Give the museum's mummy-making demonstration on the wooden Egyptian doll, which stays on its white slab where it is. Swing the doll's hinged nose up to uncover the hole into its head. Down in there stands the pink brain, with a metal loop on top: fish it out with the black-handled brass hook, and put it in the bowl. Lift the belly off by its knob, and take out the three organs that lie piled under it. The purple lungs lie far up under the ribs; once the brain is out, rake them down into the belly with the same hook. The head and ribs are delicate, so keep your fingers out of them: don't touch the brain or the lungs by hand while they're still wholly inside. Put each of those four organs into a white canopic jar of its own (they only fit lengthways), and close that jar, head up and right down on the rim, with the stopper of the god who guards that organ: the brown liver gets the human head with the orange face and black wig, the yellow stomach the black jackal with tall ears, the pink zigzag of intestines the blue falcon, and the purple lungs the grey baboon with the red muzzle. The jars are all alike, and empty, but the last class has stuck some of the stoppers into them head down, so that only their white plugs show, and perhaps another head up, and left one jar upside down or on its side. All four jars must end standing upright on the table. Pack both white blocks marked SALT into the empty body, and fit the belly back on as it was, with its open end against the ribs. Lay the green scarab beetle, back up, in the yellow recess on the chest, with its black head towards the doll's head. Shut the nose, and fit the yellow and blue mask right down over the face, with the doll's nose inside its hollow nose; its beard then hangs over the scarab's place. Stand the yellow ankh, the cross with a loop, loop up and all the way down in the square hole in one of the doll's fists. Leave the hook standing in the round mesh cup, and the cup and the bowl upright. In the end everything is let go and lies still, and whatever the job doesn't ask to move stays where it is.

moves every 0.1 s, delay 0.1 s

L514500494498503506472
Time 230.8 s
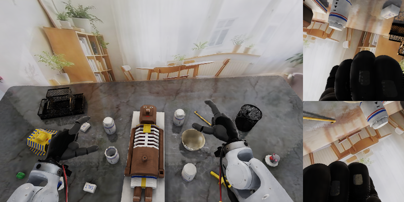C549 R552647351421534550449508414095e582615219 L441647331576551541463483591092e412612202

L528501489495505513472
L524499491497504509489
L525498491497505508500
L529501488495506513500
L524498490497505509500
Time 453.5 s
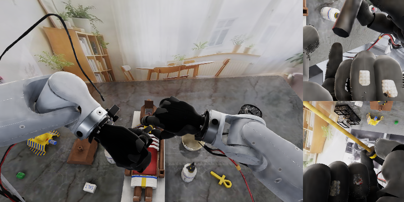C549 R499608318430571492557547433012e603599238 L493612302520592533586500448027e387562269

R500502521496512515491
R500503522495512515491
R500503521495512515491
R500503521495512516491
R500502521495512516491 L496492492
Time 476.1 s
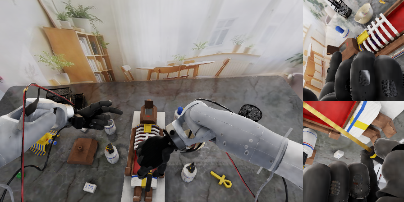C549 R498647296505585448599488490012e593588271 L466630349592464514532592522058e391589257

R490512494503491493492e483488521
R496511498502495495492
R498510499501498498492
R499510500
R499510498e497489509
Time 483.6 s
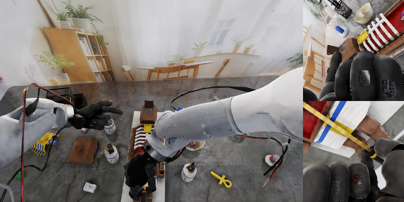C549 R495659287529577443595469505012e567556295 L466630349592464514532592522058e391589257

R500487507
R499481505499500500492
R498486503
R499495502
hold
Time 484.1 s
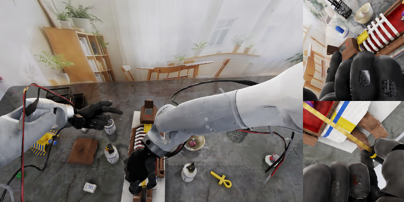C549 R495654289529578445595468505012e569552295 L466630349592464514532592522058e391589257

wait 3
R500496500
R501492500
R500488501
R499487502500501501492
R498480505501505504492
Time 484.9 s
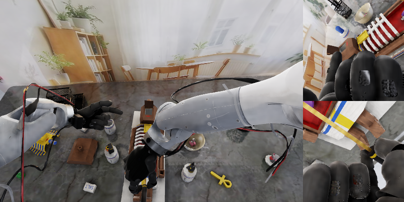C549 R495650289528578444595469505012e571550294 L466630349592464514532592522058e391589257

R498473508501509506492
R497465512501512509492
R496461514501514511492
R495460515501515511492
R495460514501515511492
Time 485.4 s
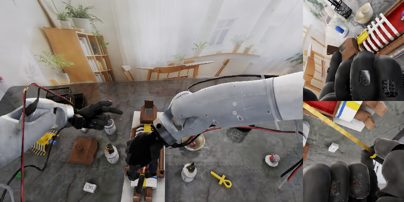C549 R493635293506581441597482486012e582543290 L466630349592464514532592522058e391589257

R495459514502515512492
R496459514502516512492
R495459514501516512492
R495459514501515511492
R496460514501515511492
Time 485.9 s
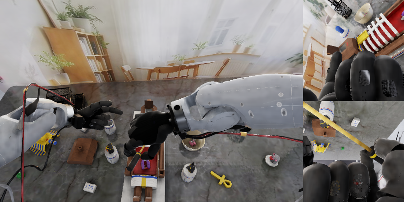C549 R490615301474580445591502458012e597539281 L466630349592464514532592522058e391589257

R498461514501515512492e525506478
R507471517501515512492e526512476
R514480521501516512492
R522491523501515511492
R526497523500514510492
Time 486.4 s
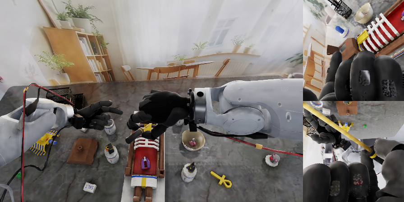C549 R493599310445572458574520436012e608541270 L466630349592464514532592522058e391589257

R521502517499510507492
R521503518500510506492
R525501521501512508492
R522502518500510507492
R522503518500511507492
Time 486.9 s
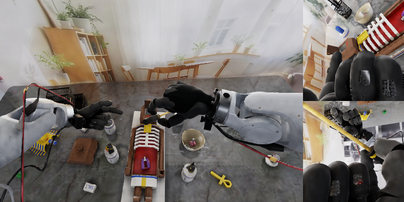C549 R504598320428563471557530423012e614546261 L466630349592464514532592522058e391589257

R525502522500513508492
R521503518499510506492
R521503517500510507492e505511491
R525501521501512509492e505513490
R522503518500510506492
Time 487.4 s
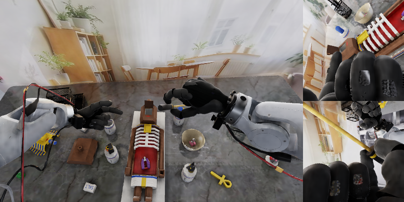C549 R515598329416552486537537415012e617550257 L466630349592464514532592522058e391589257

R521503518500510506492
R524500522500512509492
R521502518500510507492
R521502517500510506492
R525500521500513508492
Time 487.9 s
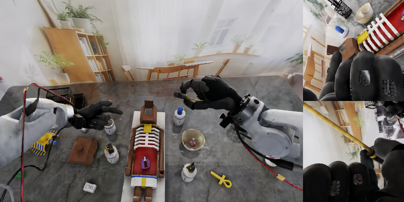C549 R524598338409542501518541410012e618553255 L466630349592464514532592522058e391589257

R521502518501510506492
R520503517501509506492
R523501521500512509492
R519502517500510507492
R518502516500509506492
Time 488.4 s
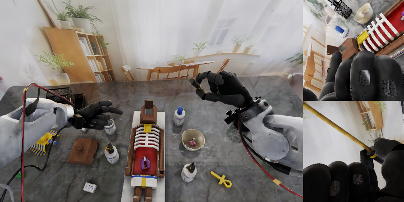C549 R536597348406528520493542410012e618555255 L466630349592464514532592522058e391589257

R523500521501512508492
R519501517501509506492
R520505513500509506492e498512501
R527506514501512509492e498514500
R521507509500510507492
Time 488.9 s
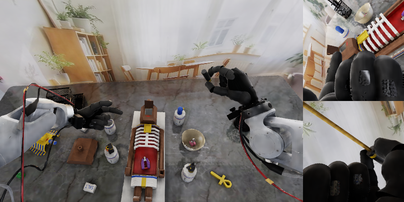C549 R546596357408516536473541413012e616559257 L466630349592464514532592522058e391589257

R521511505500509506492
R528510504501511508492
R523511503500509506492
R522511502500509507492
R528511503500512509492
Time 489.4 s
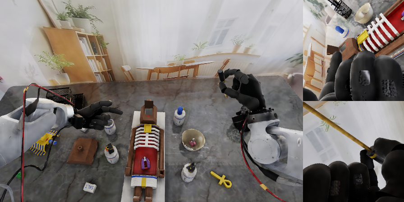C549 R561600360416502555450536421012e616564257 L466630349592464514532592522058e391589257

R523512502500509506492
R522511502500509506492e498515496
R529511504501512509492e497518495
R525511502500510507492
R523512502500509506492
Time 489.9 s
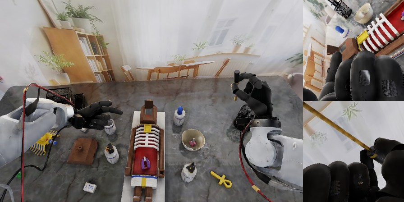C549 R575605362429491570431528433012e614569256 L466630349592464514532592522058e391589257

R529511503501512508492
R523510503500509507492
R522510503500509507492e496516495
R529510504501512508492e495519494
R525512502500510507492
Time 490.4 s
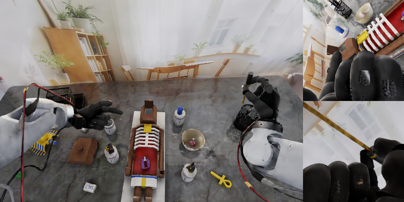C549 R588609364444482581417518447012e613574256 L466630349592464514532592522058e391589257

R523511501500509507492
R524509502500510507492
R523509503500509506492
R512505502501505503492e496514495
R510505501501505503492e496515493
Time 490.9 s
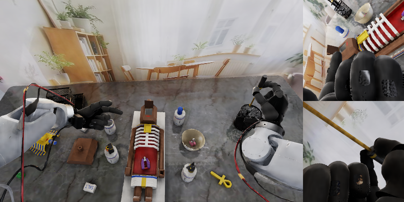C549 R600613365460477589408508461012e611578256 L466630349592464514532592522058e391589257

R513508500500506504492
R512507501500505503492
R509504501500504503492
R507504500500503503492
R506503500500503502492e497511494
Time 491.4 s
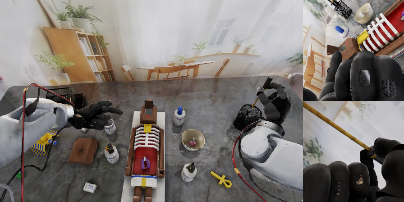C549 R605615366469474591405503468012e609583255 L466630349592464514532592522058e391589257

R507504501500503502492e496512493
R508506500500503502492
R506505500500503502492
R503503500
hold
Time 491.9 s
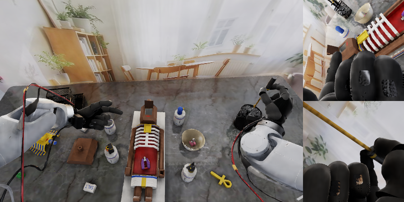C549 R608616367474472592404500473012e608586253 L466630349592464514532592522058e391589257

hold
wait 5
R500514496
R500529492
R499526493
R499526493e489518494
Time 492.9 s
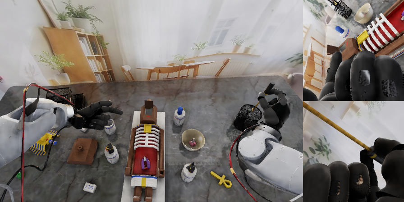C549 R609622365475472592404499473012e605589254 L466630349592464514532592522058e391589257

R500529493e485522493
R502528492
R501523493
R500520495
R499521495
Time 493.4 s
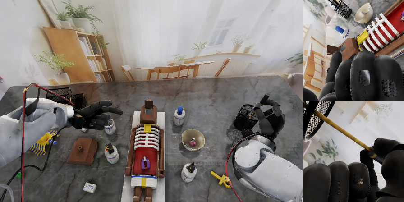C549 R609632362474472592404499473012e600596252 L466630349592464514532592522058e391589257

R499517496e488514494
R499514497e489514493
R503513495
R501508497
R499506499
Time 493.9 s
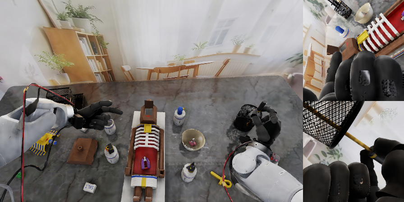C549 R609641360475472593404499473012e594602251 L466630349592464514532592522058e391589257

R499507499
R499508499e492508496
R499508499e491509495
R502507498
R501503499
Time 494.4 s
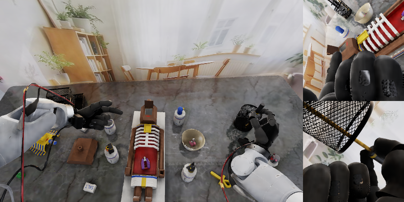C549 R609644359474472593404500473012e591605250 L466630349592464514532592522058e391589257

hold
hold
hold
R499500500499499499532
R499500500499499499532
R500500500500500500520
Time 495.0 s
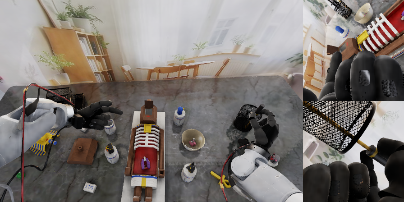C549 R609644359474473593404500473026e591605250 L466630349592464514532592522058e391589257

hold
hold
hold
hold
hold
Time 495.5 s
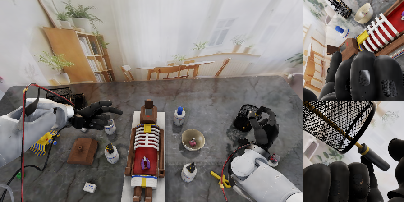C549 R609644359474473593404500473038e592605250 L466630349592464514532592522058e392589257

hold
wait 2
R503493491 L503503497507505502485
R505486482 L505505493513509503485
R508477480 L507506492514511503494
R507471484 L507507492514511503500
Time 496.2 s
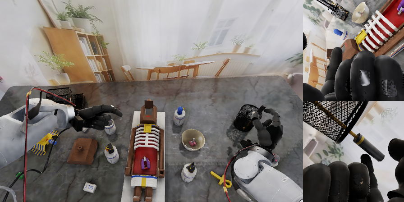C549 R610641355475472593404499473038e596603246 L467631347594466501532590530044e392589257

R508465494e521488477 L506506494513509503500
R508464502e515491480 L505506495511508503500
R510467503 L505504495510507502500
R517474510 L505504495510507502500
R523481517 L505505494511508503500
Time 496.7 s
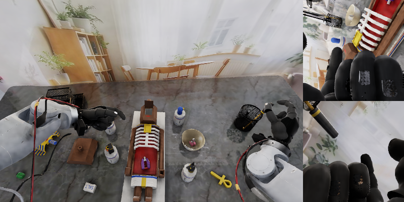C549 R613626354475472593404499473038e605597238 L469634344594473482533584543044e393589259

R523484517 L505504495509507502500
R513490509e499501501 L505505495511508502500
R504496502e498504497 L506506494514510503500
L507506493514511504500
L507506492514511504500
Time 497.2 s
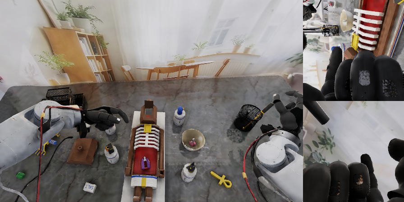C549 R620620359474472593404500473038e606595239 L472637341591483463536575556044e395590261

L507506492515511503500
L507506493515510503500
L507506494515510503500
L507506493515511504500
L507506493515511504500
